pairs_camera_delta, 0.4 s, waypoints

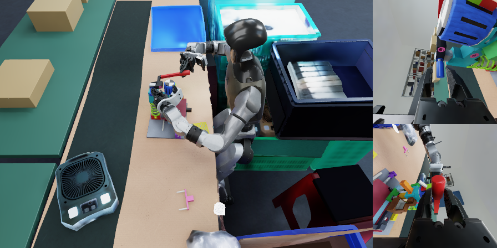R -16 -216 1061, -29 79 -55, -24 -61 -75, 20. L -131 -131 1029, -50 -59 63, 23 61 76, 25. Camera 948, 0 -61 -79

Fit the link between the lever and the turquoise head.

R: grip=-20 | L: position x=+61 y=+107 z=-33 rotation rx=+16.3 ry=-1.5 rz=-21.8 grip=+1
